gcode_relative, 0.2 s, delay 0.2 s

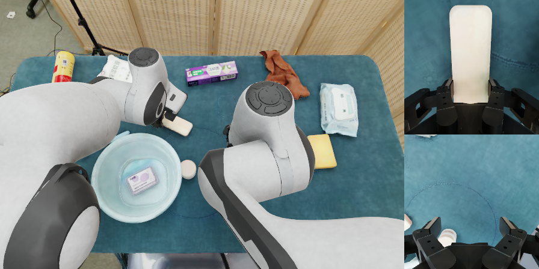R 437 -89 174, 0 0 -100, -83 -55 0, 85. L 605 159 28, -1 0 -100, -92 39 0, 46. Camera 241 -8 833, 36 4 -93, 9 -100 0

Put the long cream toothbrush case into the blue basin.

T2 G91 G1 X-21.5 Y4.2 Z44.5 A0.0 B0.0 C0.0 S5.3
